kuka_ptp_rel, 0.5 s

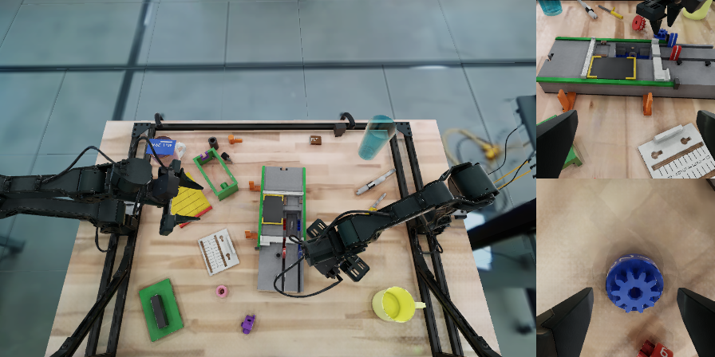R joints 19 102 63 -52 0 -24, -91 -174 41, 0 0 -100, 74 67 0, 56. L joints 4 39 32 -27 4 2, 10 197 196, 1 -84 -53, -100 -2 0, 80. Camera -262 10 937, 42 0 -91, 0 -100 -1

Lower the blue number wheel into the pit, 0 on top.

R: PTP_REL {A1 -0.05, A2 0.79, A3 -1.09, A4 1.87, A5 -0.01, A6 -0.05}
R: GRIP(55.4)
L: GRIP(81.0)
